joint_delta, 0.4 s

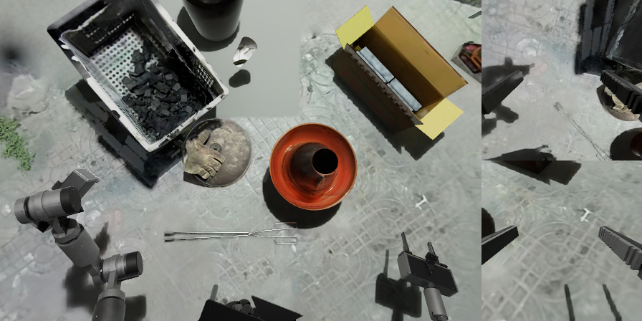R joints 112 -78 -87 -76 16 53 -8, 646 -388 195, 72 1 -69, 0 -100 -1, 92. L joints -121 -66 67 -101 3 131 -38, 418 703 381, 4 20 -98, 95 -31 -2, 92. Torso joints 44. Base. Camera 581 269 1238, 11 4 -99, 35 -94 0

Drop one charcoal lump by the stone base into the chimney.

B517513479
